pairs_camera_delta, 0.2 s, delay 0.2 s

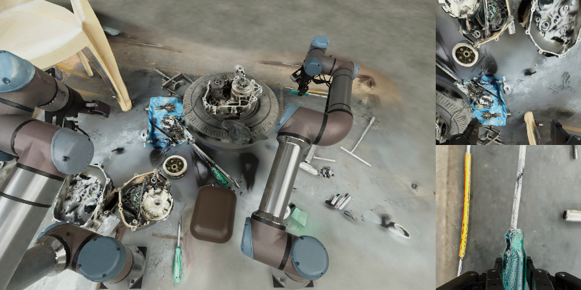R 463 -300 1327, -2 56 83, -11 82 -55, 30. L -386 -95 720, -1 11 99, -100 -1 -1, 88. Camera 980, 2 -56 -83

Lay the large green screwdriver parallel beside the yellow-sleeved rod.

R: position x=-3 y=+1 z=+2 rotation rx=+0.0 ry=-0.1 rz=-0.2 grip=-30
